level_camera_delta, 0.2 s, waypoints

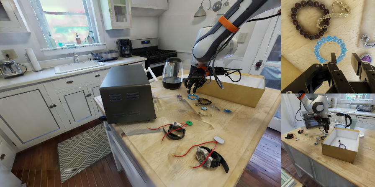R 298 330 622, -4 100 9, -99 -3 -10, 32. Camera 382, -3 47 88, 100 6 0

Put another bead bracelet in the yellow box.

R492521506494503497499
